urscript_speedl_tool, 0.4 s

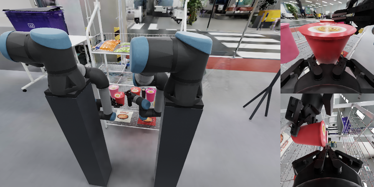R -139 721 1055, -66 11 74, -5 -99 10, 1. L -207 833 1049, 75 41 53, 58 0 -82, 74. Camera 323, 0 57 82, 100 0 0

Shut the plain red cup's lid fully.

speedl(in_tool([0.003, 0.018, -0.019, 0.00, 0.00, 0.00]), a=5) # right
rq_move(254) # right
speedl(in_tool([0.002, 0.001, 0.000, 0.00, 0.00, 0.00]), a=5) # left
rq_move(152) # left
